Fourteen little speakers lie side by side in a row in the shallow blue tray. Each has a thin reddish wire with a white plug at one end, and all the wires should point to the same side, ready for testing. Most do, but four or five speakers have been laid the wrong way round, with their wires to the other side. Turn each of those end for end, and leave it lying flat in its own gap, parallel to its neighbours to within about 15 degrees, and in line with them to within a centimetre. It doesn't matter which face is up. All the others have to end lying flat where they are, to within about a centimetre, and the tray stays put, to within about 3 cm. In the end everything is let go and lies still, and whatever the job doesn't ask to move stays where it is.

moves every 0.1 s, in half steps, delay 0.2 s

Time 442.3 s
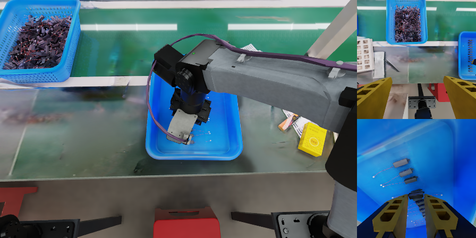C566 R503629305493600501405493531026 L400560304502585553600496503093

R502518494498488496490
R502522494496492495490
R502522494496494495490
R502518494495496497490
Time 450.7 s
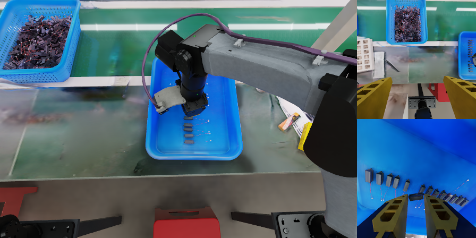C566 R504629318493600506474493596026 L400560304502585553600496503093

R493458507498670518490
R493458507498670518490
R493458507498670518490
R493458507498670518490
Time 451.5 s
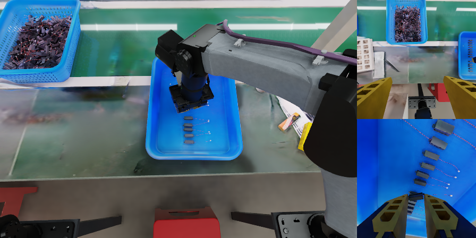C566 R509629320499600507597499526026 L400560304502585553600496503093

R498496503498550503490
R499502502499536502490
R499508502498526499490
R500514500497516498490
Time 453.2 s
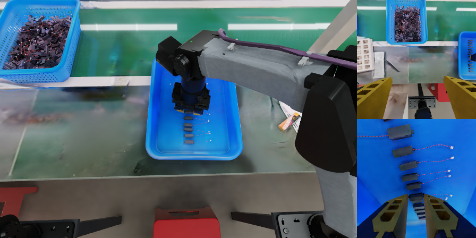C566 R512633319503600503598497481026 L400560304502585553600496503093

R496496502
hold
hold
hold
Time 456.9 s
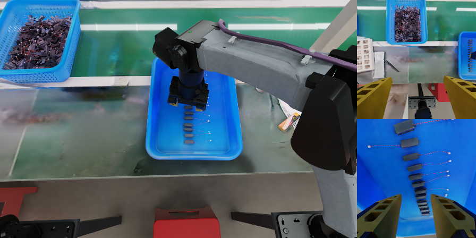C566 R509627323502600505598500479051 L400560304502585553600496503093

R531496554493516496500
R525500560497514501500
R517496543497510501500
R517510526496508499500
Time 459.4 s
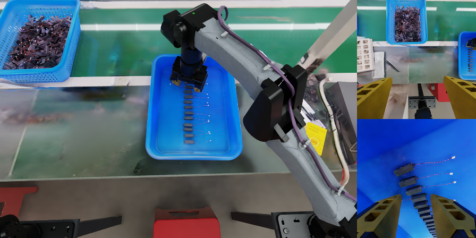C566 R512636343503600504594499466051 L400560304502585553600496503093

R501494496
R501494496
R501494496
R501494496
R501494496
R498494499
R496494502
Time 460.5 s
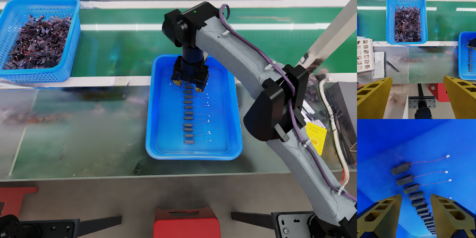C566 R513635342504600503594498465051 L400560304502585553600496503093

R496502502
R496502502
R498502503
R496502502
R496500502
R498496503
R498496503
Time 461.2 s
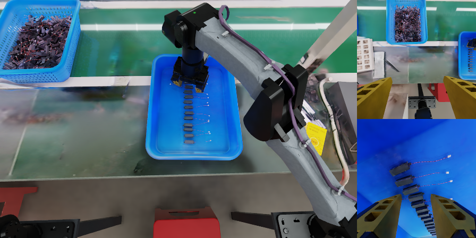C566 R513636342504600502594497466051 L400560304502585553600496503093

R496496502
R496496502502500501488
R499494502502500501488
R500494500500500500482
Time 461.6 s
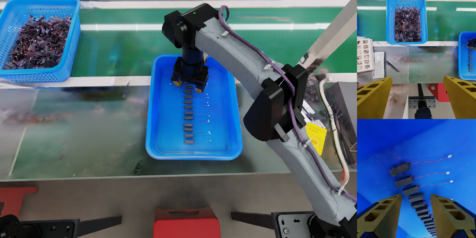C566 R512636342503600503594498466046 L400560304502585553600496503093

R500494500500500500488
R500494500500500500484
R501496498498500499490
R503488495498500499493
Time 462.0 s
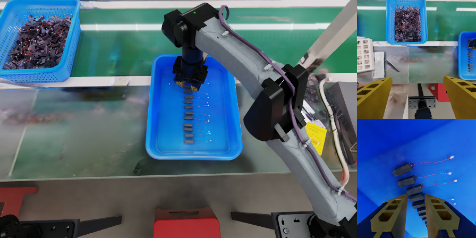C566 R512635343501600505594500466026 L400560304502585553600496503093

R503480495500500500493
R502470497502500501493
R500456500505500503490
R499448502508500506490
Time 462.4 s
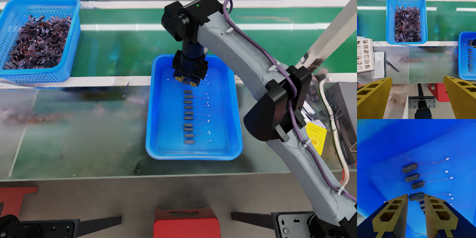C566 R511631344500600507594502466026 L400560304502585553600496503093

R498440503510500507490
R498444503512472503490
R498448503512442501490
R499452504514402497490
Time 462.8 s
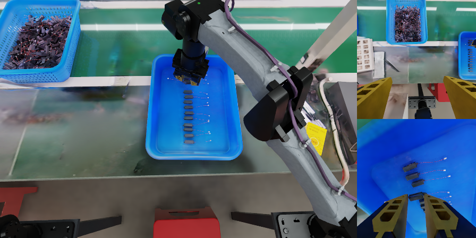C566 R511629344499600507594503467026 L400560304502585553600496503093

R499456504516372494490
R498458503517352492490
R498458503518342491490
R498458503518336491490
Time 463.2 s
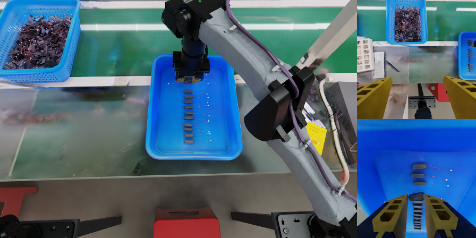C566 R510628345498600509599501511026 L400560304502585553600496503093

R499458504519334489490
R499458504519332489490
R499458504519332489490
R499458504519332489490
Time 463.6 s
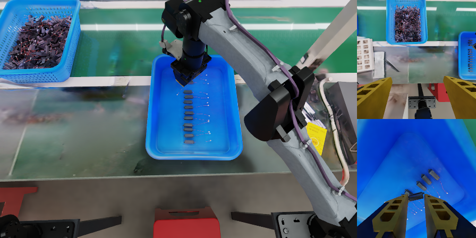C566 R507628346495599510563496577026 L400560304502585553600496503093

R499458504519332489490
R501458506519332489490
R501458506519332489490
R501458506518348491490
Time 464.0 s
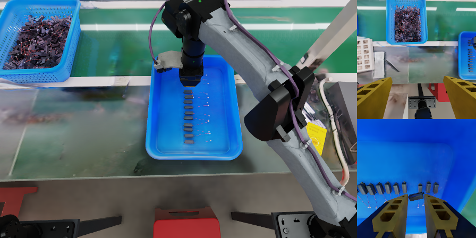C566 R504628344492599508488491599026 L400560304502585553600496503093

R501460503517362492490
R502476501512398493490
R501490498506428494490
R502500497503454495490
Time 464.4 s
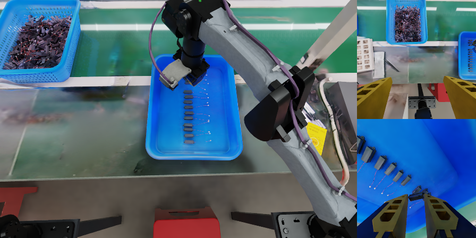C566 R504628341491599505425489566026 L400560304502585553600496503093

R504508498501468496490
R505512496498478496490
R505516496498484496490
R501516498499490497490
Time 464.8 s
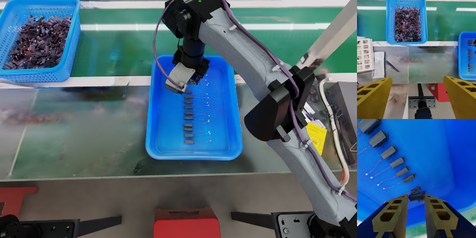C566 R504628340491600504411491545026 L400560304502585553600496503093

R500516500499494497490
R498510503
R496500507503498502490
R496494507
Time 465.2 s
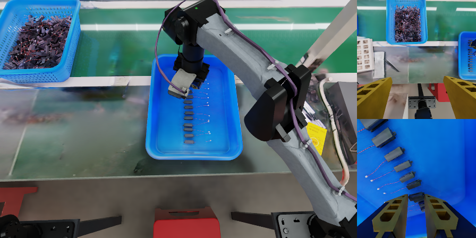C566 R506633338495600499409496541026 L400560304502585553600496503093

R492482512507500504490
R493484510505500503490
R498494503
R504504498
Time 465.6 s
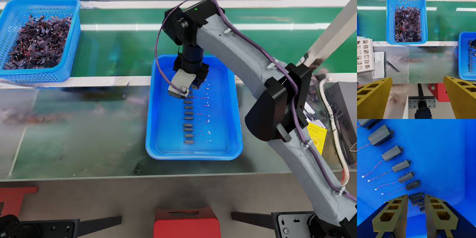C566 R505633339494600501409494540026 L400560304502585553600496503093

R508518491494500494490
R508520491494500494490
R504518493
R504512498
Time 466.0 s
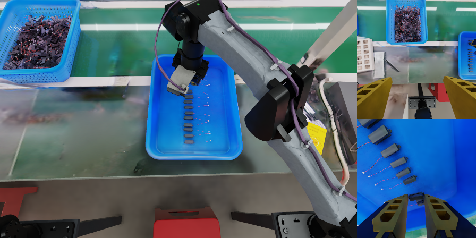C566 R504630339492600502409492540026 L400560304502585553600496503093

R503506499
R503504499
R502504501
R497494505
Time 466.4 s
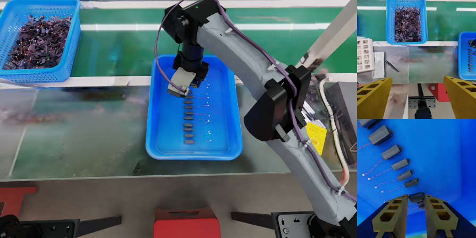C566 R505633339494600500409494540026 L400560304502585553600496503093

R494488508505500503490
R494490508505500503490
R494494506
R495500504
R499502502502500501490
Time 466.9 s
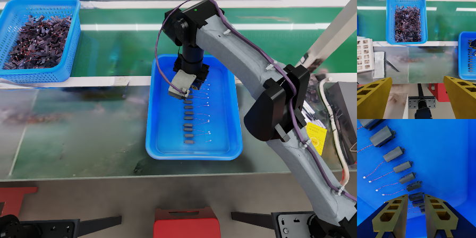C566 R506634338495600499409496540026 L400560304502585553600496503093

R500502500
hold
hold
hold
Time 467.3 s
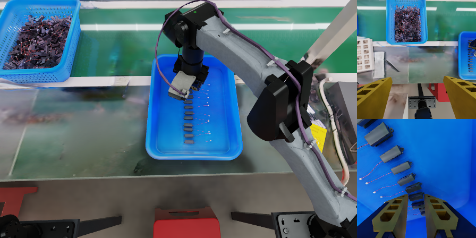C566 R506635338495600499409495540026 L400560304502585553600496503093

hold
hold
hold
hold
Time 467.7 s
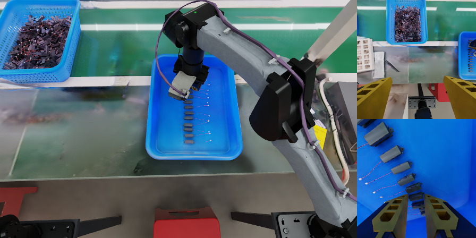C566 R506635338494600500409495540026 L400560304502585553600496503093

R500502500500500500526
R500502500500500500526
R500492500500500500517
R501480498
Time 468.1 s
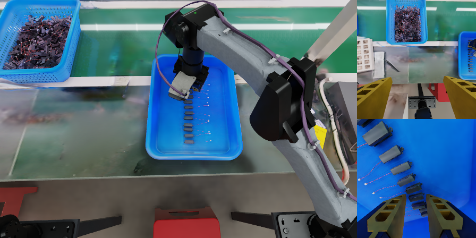C566 R505636338494600500409495540050 L400560304502585553600496503093

R500458500502500501500
R501440498505500503500
R515426488504502505500
R527414477504504505500
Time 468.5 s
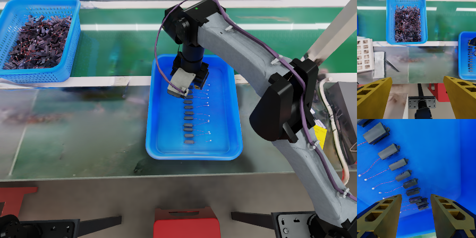C566 R504631340492600504409491540051 L400560304502585553600496503093

R545374480511510509506
R556344489519516515506
R580352484515522510511
R600378480507528504508
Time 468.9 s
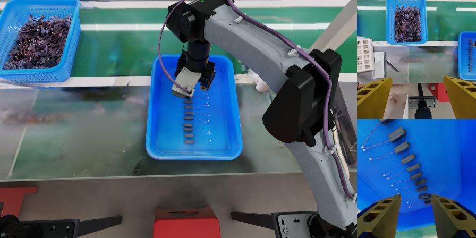C566 R509624334494600501409494541055 L400560304502585553600496503093

R599416475503528502512
R593440469502528504508
R585448463505526503500
R576440476512526508508
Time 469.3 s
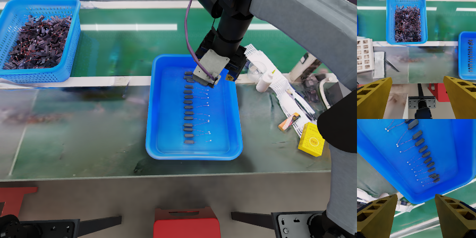C566 R523607331492600505414490550069 L400560304502585553600496503093

R574438483515526510508
R576442484516526508500
R578448480516528508508
R577452479516530508508
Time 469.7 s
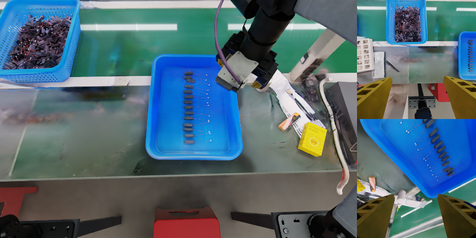C566 R539601324492599507421489561079 L400560304502585553600496503093

R577454479516530508500
R552462491513522506500
R545466494513522506506
R543472493513520506506
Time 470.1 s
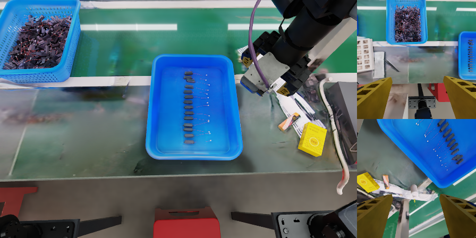C566 R551597320491599512430485570086 L400560304502585553600496503093

R548474486511522505500
R542468492513520506500
R531468497513518506500
R526476498511516505500
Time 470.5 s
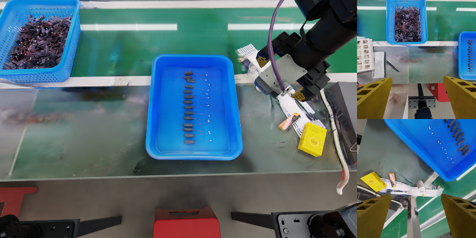C566 R557596318491599514435484574092 L400560304502585553600496503093

R526478498511516505500
R523478498511516505500
R520476499513514506500
R515476503511512505500
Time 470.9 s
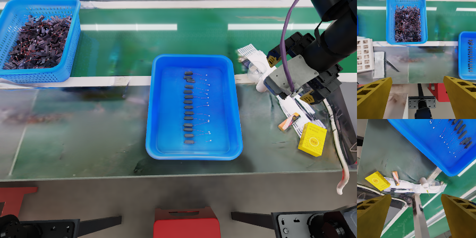C566 R561595317491598516440482578092 L400560304502585553600496503093

R515476503511512505500
R515478503511512505500
R513478502509512504500
R509478504509510504500
